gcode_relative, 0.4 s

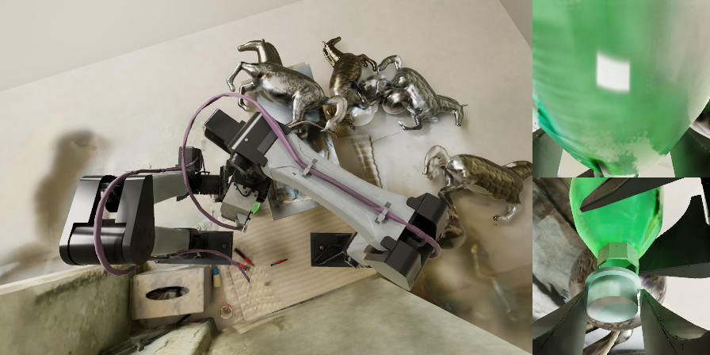R 192 47 397, -17 15 -97, 32 94 8, 34. L 182 60 333, 4 -96 -27, 99 7 -11, 67. Camera 73 10 962, 19 2 -98, 2 -100 -1

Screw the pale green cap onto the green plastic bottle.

T1 G91 G1 X-1.8 Y1.2 Z-4.7 A0.1 B-0.5 C-0.3 S0.0
T2 G91 G1 X0.0 Y-1.1 Z-0.3 A0.0 B-0.4 C0.0 S42.7
